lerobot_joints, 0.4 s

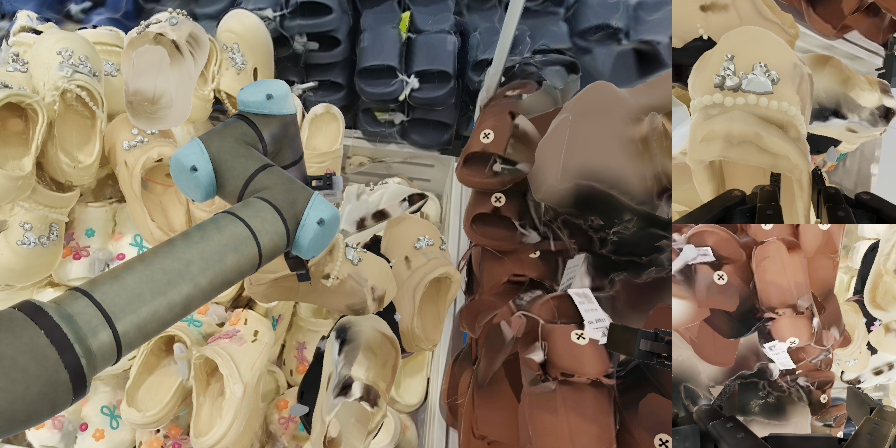R joints 45 -126 111 -94 -71 -40, 373 -366 1354, 46 2 -89, 2 100 3, 88. L joints 62 -67 91 -102 -110 -130, 523 70 1076, -34 -21 -92, -90 -21 38, 26. Camera 94 -72 1952, 51 10 -85, 20 -98 0
{"right_j1.pos": 44.7, "right_j2.pos": -126.1, "right_j3.pos": 110.8, "right_j4.pos": -94.5, "right_j5.pos": -70.7, "right_j6.pos": -39.8, "right_grip.pos": 100, "left_j1.pos": 61.6, "left_j2.pos": -66.6, "left_j3.pos": 90.5, "left_j4.pos": -102.3, "left_j5.pos": -110.2, "left_j6.pos": -130.2, "left_grip.pos": 29}

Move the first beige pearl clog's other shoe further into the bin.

{"right_j1.pos": 44.7, "right_j2.pos": -126.1, "right_j3.pos": 110.8, "right_j4.pos": -94.5, "right_j5.pos": -70.7, "right_j6.pos": -39.8, "right_grip.pos": 100, "left_j1.pos": 62.7, "left_j2.pos": -67.7, "left_j3.pos": 82.9, "left_j4.pos": -93.4, "left_j5.pos": -110.0, "left_j6.pos": -129.0, "left_grip.pos": 0}
